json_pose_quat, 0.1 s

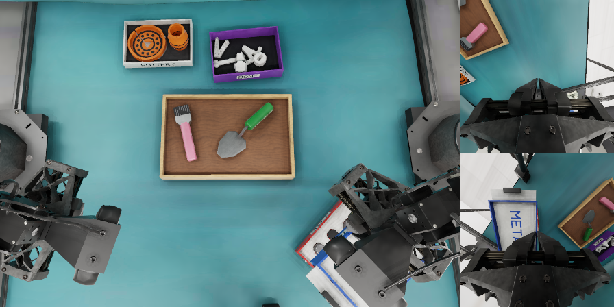R -147 -183 188, -18 19 -96, 76 65 -2, 3. L -122 242 155, 0 -2 -100, -95 32 -1, 1. Camera -128 -3 673, 20 0 -98, -2 -100 0
{"right": {"position": [-0.147, -0.183, 0.188], "rotation": [0.124, -0.414, -0.901, -0.047], "gripper": 0.003}, "left": {"position": [-0.122, 0.242, 0.155], "rotation": [0.006, 0.585, -0.811, 0.009], "gripper": 0.001}}

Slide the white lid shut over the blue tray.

{"right": {"position": [-0.155, -0.195, 0.163], "rotation": [0.130, -0.386, -0.912, -0.045], "gripper": 0.000}, "left": {"position": [-0.125, 0.246, 0.154], "rotation": [-0.001, 0.579, -0.815, 0.005], "gripper": 0.002}}
